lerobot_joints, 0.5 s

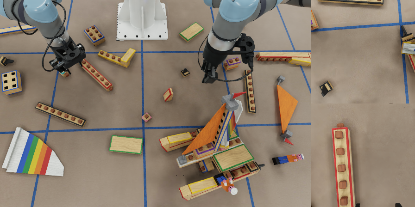R joints 32 -80 116 -86 111 26, 353 -291 91, 0 0 -100, 64 -77 0, 54. L joints -44 -123 -110 -73 -119 -141, 470 219 205, 0 1 -100, 99 -10 0, 53. Camera 851 -9 816, -41 6 -91, 5 100 5
{"right_j1.pos": 31.5, "right_j2.pos": -79.8, "right_j3.pos": 116.2, "right_j4.pos": -85.8, "right_j5.pos": 111.3, "right_j6.pos": 26.4, "right_grip.pos": 62, "left_j1.pos": -43.9, "left_j2.pos": -123.4, "left_j3.pos": -110.1, "left_j4.pos": -73.3, "left_j5.pos": -118.7, "left_j6.pos": -141.1, "left_grip.pos": 61}

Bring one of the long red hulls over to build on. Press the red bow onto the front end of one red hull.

{"right_j1.pos": 26.0, "right_j2.pos": -74.6, "right_j3.pos": 115.1, "right_j4.pos": -89.1, "right_j5.pos": 107.5, "right_j6.pos": 26.9, "right_grip.pos": 62, "left_j1.pos": -35.2, "left_j2.pos": -133.2, "left_j3.pos": -93.2, "left_j4.pos": -84.5, "left_j5.pos": -113.8, "left_j6.pos": -166.3, "left_grip.pos": 61}
